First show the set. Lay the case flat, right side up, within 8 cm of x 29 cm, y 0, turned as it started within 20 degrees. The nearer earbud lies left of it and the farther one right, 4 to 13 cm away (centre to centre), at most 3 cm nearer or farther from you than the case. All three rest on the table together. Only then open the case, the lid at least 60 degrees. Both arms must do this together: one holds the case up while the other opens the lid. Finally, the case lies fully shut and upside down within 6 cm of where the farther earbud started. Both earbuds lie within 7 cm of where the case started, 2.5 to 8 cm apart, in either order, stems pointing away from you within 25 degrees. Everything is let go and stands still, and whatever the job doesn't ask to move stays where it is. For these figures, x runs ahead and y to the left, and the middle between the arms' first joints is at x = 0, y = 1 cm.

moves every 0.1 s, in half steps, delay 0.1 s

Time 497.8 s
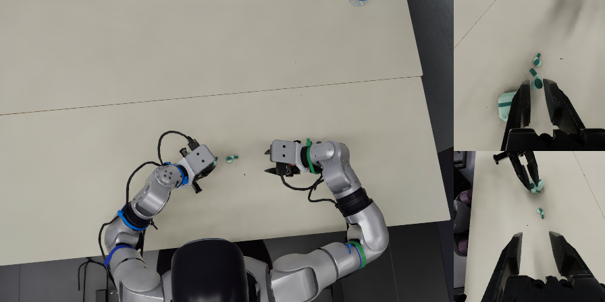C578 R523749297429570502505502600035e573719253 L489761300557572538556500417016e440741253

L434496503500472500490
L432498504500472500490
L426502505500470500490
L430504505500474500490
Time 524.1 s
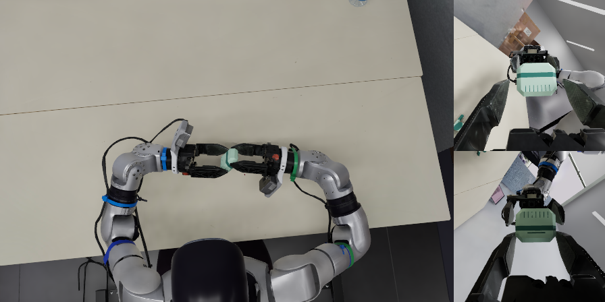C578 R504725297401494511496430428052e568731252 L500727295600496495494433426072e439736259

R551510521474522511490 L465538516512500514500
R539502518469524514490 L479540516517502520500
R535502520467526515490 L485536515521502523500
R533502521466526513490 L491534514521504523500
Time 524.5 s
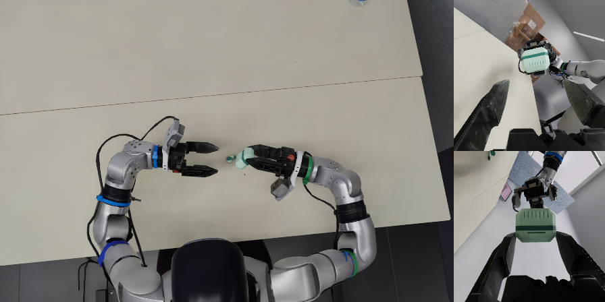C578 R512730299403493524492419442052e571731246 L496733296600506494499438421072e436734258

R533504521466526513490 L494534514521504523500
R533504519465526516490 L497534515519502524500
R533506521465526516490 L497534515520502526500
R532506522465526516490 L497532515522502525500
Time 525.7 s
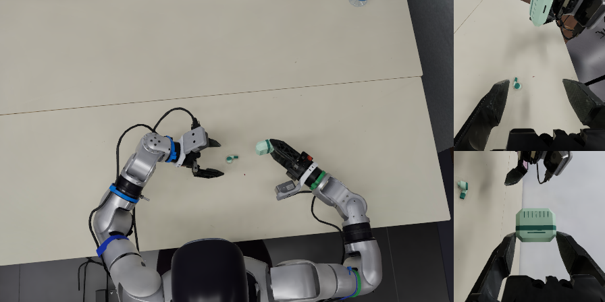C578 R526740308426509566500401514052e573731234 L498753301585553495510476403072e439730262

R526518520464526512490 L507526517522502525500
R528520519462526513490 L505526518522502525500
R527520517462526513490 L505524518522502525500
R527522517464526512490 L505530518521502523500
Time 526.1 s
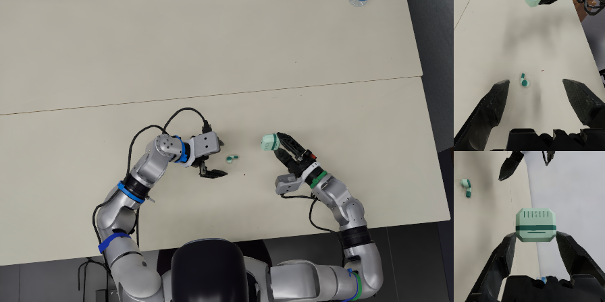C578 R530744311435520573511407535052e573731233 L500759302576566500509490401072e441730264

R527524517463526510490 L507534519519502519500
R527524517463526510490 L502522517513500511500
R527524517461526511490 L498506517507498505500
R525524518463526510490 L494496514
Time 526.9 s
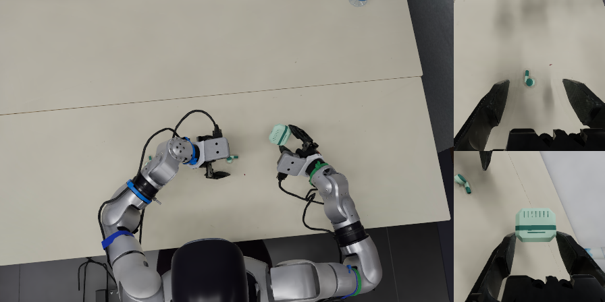C578 R537753316451546574536433565052e573731236 L502764302569572503506498400072e443730265

R524530512462526509490 L495492512
R526532511460528510490 L495492512
R527532513460528510490 L495492512
R529534512460528510490 L495492512
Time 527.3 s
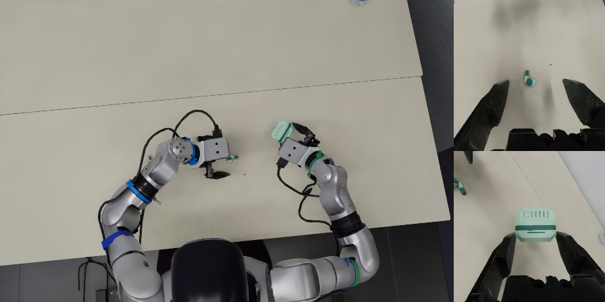C578 R539759319458561567551454573052e571731243 L502764303569572503506498400072e443730265

R527536508460528510490 L494494510
R524538508460528510490 L494494510
R524538508460528510490 L494494510
R523538506460528510490 L494494510
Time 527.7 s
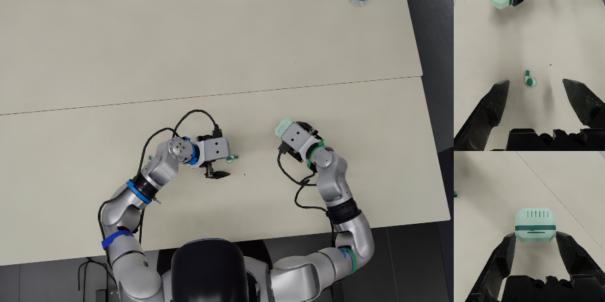C578 R541763320462572558562473574052e569731250 L502764303569572503506498400072e443730265

R522534504462526509490 L494494510
R517524502473518505490 L496496509
R514520502481514503490 L498498505
R510518502488510502490
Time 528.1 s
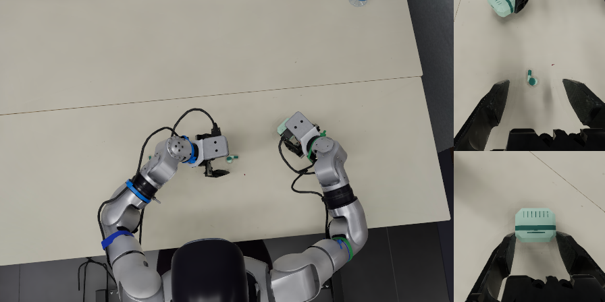C578 R543769321465581547572491569052e566730256 L501763304570572504508499400072e442730265

R509514504489510501490
R509512504489510501490
R510512506489510501490
R510512506492510502490
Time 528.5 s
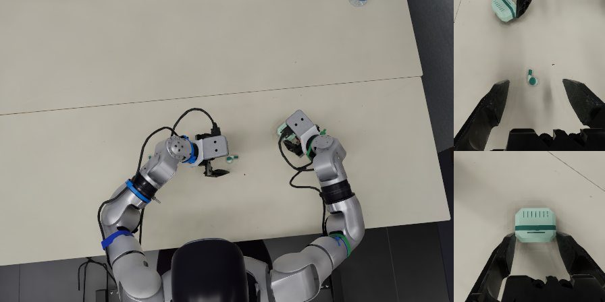C578 R544772321466584543575497566052e565730258 L501763304570572505508499400072e442730265

R509506504496506500490
R507500505
R505496506
R507496505
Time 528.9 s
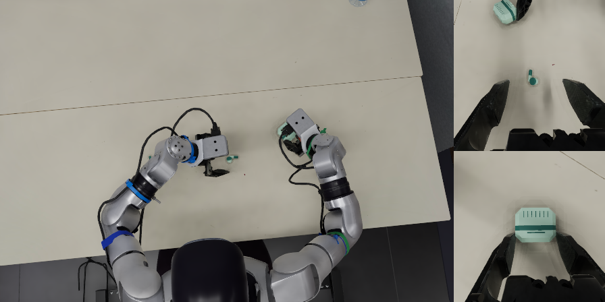C578 R544773321466585540577500564052e564730259 L501763304570572505508499400072e442730265

R506496503
R506496503
R507496505
R507496505
R507496505
R505496504
R506496503
R505496504
R505496504
R505496504
R505496504
R505496504
R505496504
R505498504
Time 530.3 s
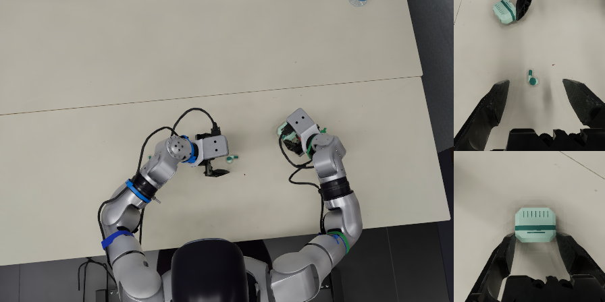C578 R544773321466585540577501564052e564730260 L501763304570572505508499400072e443730265

R504498503
hold
hold
hold
R501498502500500500520 L500500500500500500480
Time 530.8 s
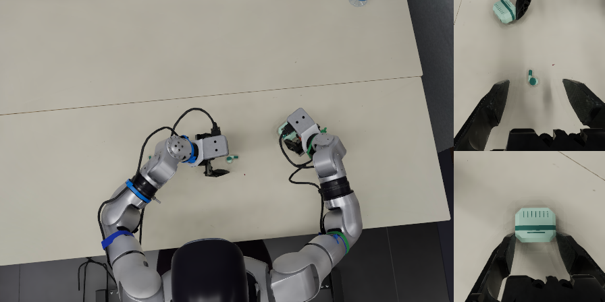C578 R545773321466585540577500564052e564730260 L501763304570572505508499400072e443730265

R501498502500500500520 L500500500500500500480
R501500502500500500515 L500500500500500500489
hold
hold
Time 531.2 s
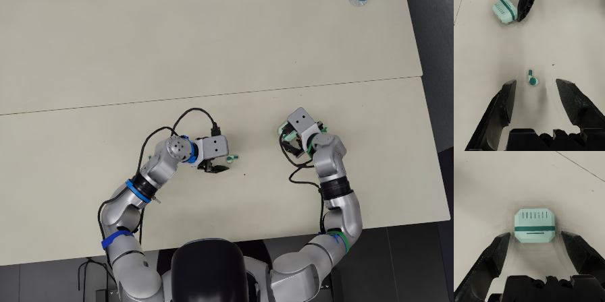C578 R545773322467585541577500563071e564730260 L501763304570572505508499400053e443730265

hold
hold
R501480497
R504458495
R515440490
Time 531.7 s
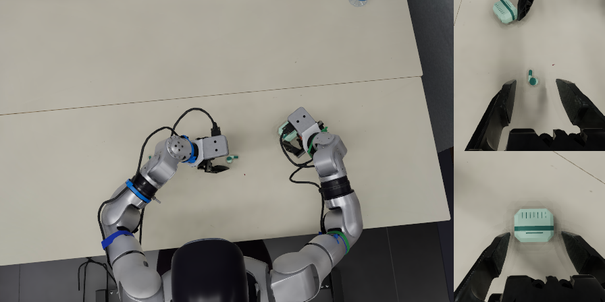C578 R545771322467585541577499564071e564729260 L501763304570572505508499400053e443730265

R520438487
R519452488
R513466491 L504514503
R511478494 L508526503
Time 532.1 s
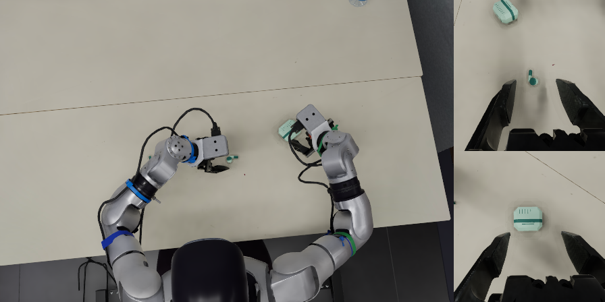C578 R549762320467585541577499564071e568724259 L502764304570572505508499400053e443730265

R511482494 L508534503
R511486494 L504534500
R509488495 L504528498
R507492496 L504524498
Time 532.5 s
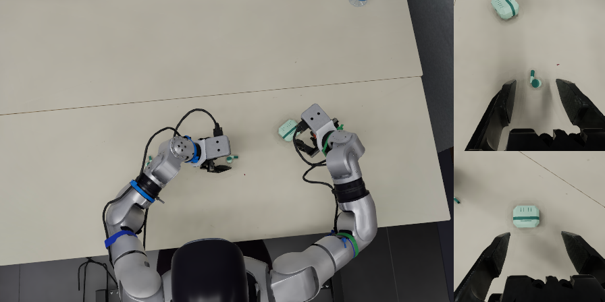C578 R551759319467585541577499564071e569722259 L503768305570571505509499400053e445732265

R507492496 L505522497
R509492495 L504522498
R509492495 L505522497
R507496496 L503518496
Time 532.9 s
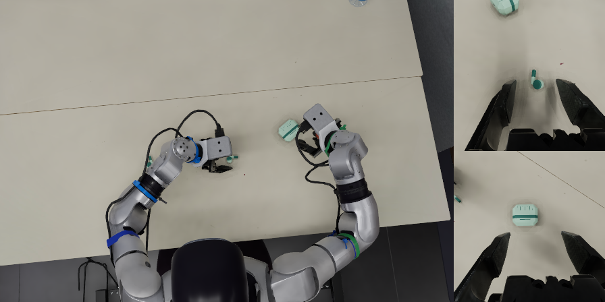C578 R552758319467585541577499564071e570721258 L504771305570571505509499400053e446733265

R504498498 L502514495
L500510496
R504498498 L500508496
R504498498 L502506495
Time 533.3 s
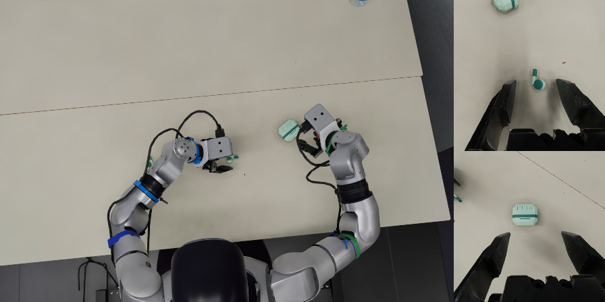C578 R552758319467585541577499564071e570721258 L504772305570571505509499400053e447733265

R504498498 L502504495
R504498498 L501506493
R504498498 L501506493
R504498498 L502504495
R504498498 L502504495
R504498498 L502504495
L502504495
L502504495
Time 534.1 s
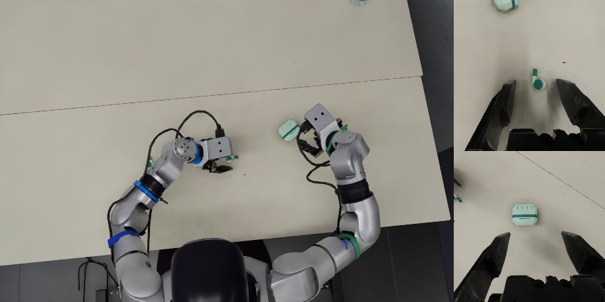C578 R553757319467585541577499564071e570721258 L504772305570571506509499400053e447733265

L502504495
L502504495
L501502497
hold
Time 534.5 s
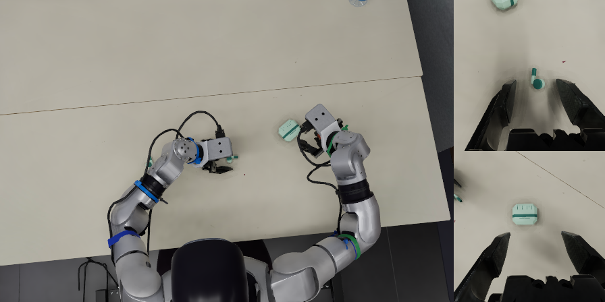C578 R553757319467585541577500564071e570721258 L504772305569572505508499400053e447733265

hold
L501500497500500500460
L501500497500500500460
L501500497500500500462
L499502498500500500481
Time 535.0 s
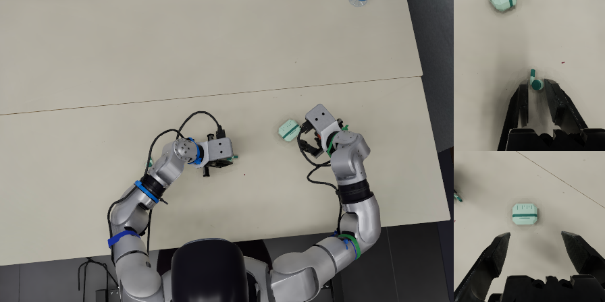C578 R553757319467585541577500564071e570721258 L504772305570572505508499400018e447733264

L499502498500500500484
L498502501500500500484
L497502499498500501484
hold
hold
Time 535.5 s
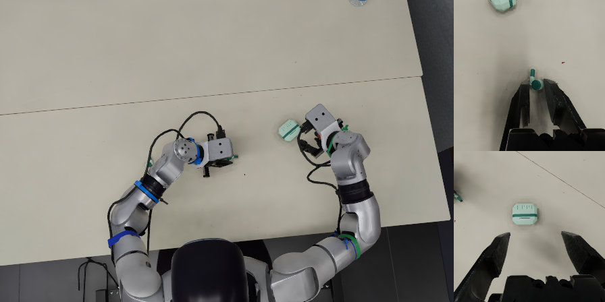C578 R553757319467585541577500564071e570721258 L504772305570572505508499400018e446733264

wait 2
L488482502500484500490
L476462501500470500490
L461450498499460498490
L453448495500460496490
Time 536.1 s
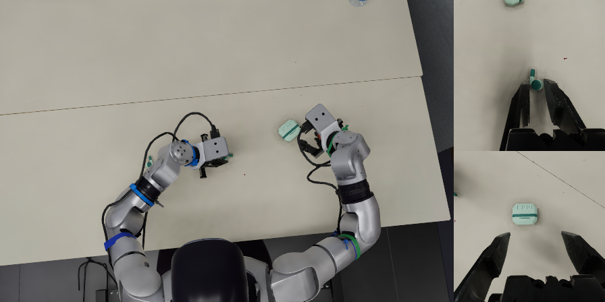C578 R553757319467585541577500564071e570721258 L499769305566573515522499403018e442734262

L439458496501458497490
L435462496503456496490
L431468498503456496490
L428472499503456496490
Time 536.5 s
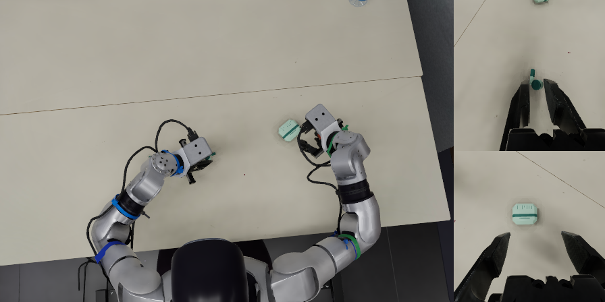C578 R553757319467585541577500564071e570721258 L489764304561573530545499411018e435735256

L423476500504456498490
L421480500504456498490
L419484500502456499490
L419488500502456499490
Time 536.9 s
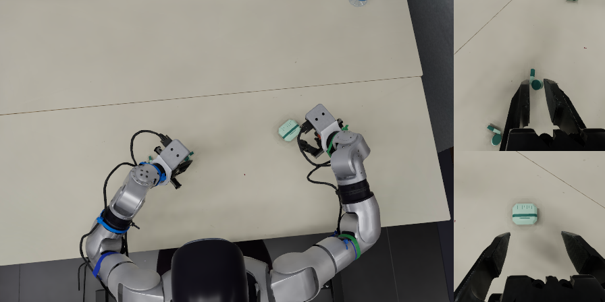C578 R553757319467585541577500564071e570721258 L473762304550573547570499428018e432739248

L418492498503456501490
L418494498503454501490
L418498498502454499490
L417504496502454499490
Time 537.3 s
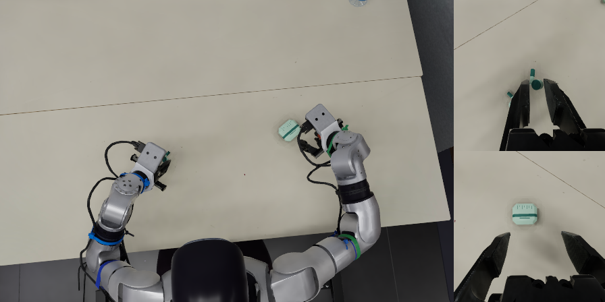C578 R553757319467585541577500564071e570721258 L461761303537573557585499447018e431741243

L417510496503456501490
L417512496501456502490e497510468
L441508499502470504490e492502477
L457512495500476500490
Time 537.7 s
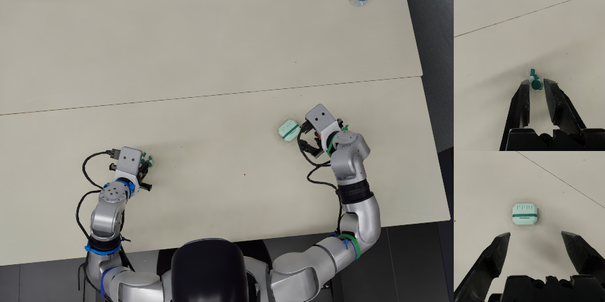C578 R553757319467585541577500564071e570721258 L446763302518573566596500473018e432745237

L460518496502476499490
L455520496500474500490
L468514499500480500490
L472516499501484502490
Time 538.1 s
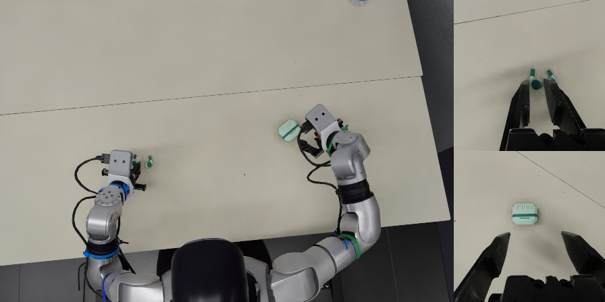C578 R553757319467585541577500564071e570721258 L441766302512573567599499484018e432746235

L479522495499486503490e496500479
L480522497499488503490e494500480
L495518498499494498490
L496518497500494500490
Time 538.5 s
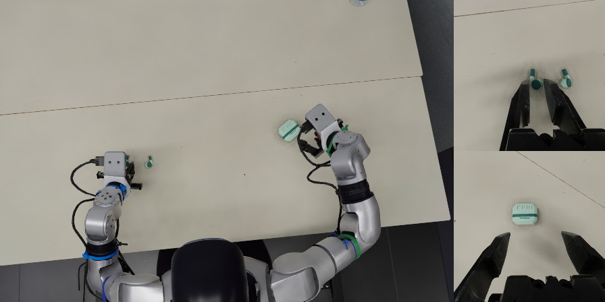C578 R553757319467585541577500564071e570721258 L437768302504573568600501493018e433746233

L493520495500492500490
L491520496500492500490
L491514496499494503490
L494510497
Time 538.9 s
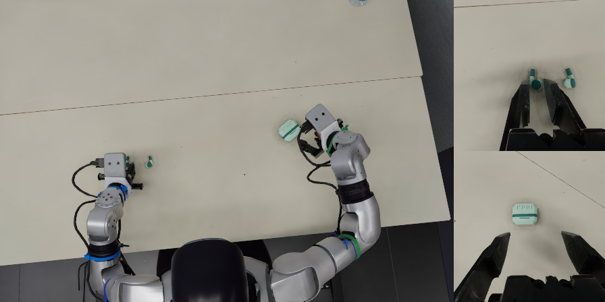C578 R553757319467585541577500564071e570721258 L436771302503572569600499497018e433747231

L497506495e492494493
L498506496e491494491
L502506495
L504506495
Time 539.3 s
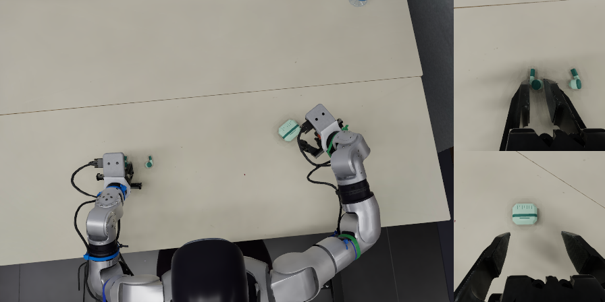C578 R553757319467585541577500564071e570721258 L435771302501573569600500498018e433747231

L502504495
L502504495
L502504495
L502504495
L502504495
